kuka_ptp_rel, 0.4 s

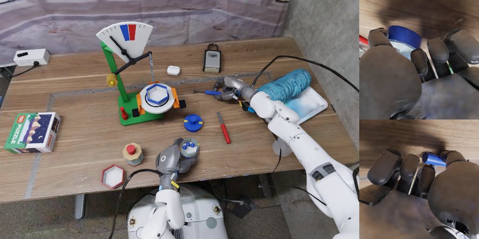R joints -33 -39 -31 -61 -18 14 10, 665 -239 10, 17 54 -82, -96 29 -1, 13, tips -40 -154 232, -40 -175 233, -14 -136 142, 7 -136 145, 23 -142 130. L joints 68 19 55 -116 37 48 25, 396 -77 15, 34 -58 -74, 87 50 0, 62, tips -43 129 233, -44 207 234, -12 139 144, 10 141 147, 28 145 133. Camera 98 -4 788, 50 -7 -86, -13 -99 0

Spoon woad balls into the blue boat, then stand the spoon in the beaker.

R: PTP_REL {A1 -2.79, A2 -3.55, A3 2.92, A4 -9.88, A5 1.92, A6 -5.35, A7 3.56}
R: GRIP(0.0)
L: GRIP(78.4)
L: SET_thumb({thumb_x -2.3, thumb_y -6.0, thumb_z -0.2})
L: SET_index({index_x -1.2, index_y 3.2, index_z -0.2})
